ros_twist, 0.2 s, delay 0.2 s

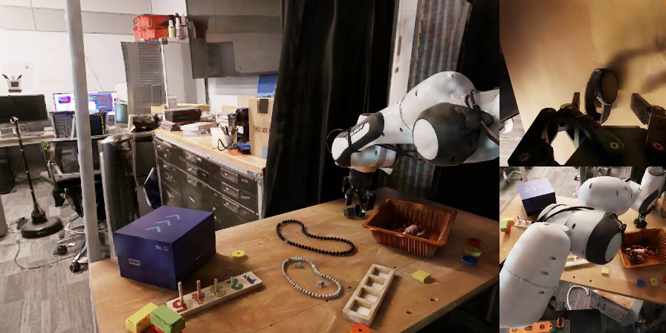R 654 -514 29, 19 -15 -97, -90 37 -23, 65. Camera 128 478 466, 70 -67 -25, -69 -72 -3

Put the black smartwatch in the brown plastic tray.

twist: {linear: {x: 0.000, y: -0.001, z: -0.002}, angular: {x: -0.01, y: -0.02, z: 0.01}}
gripper: {position: 0.025}
